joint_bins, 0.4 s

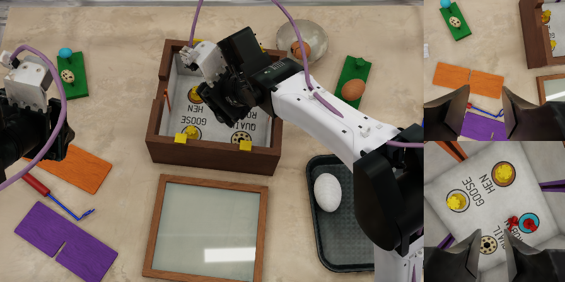R joints 33 118 92 -32 -10 -19, 406 -26 78, 34 43 -84, 80 -60 2, 34. L joints -2 62 54 -33 10 9, 309 272 202, 74 -19 -64, -26 -97 -1, 48. Camera 0 2 855, 40 0 -92, -1 -100 0

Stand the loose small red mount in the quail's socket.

130 131 129 127 152 150 97 128 128 128 128 128 128 134
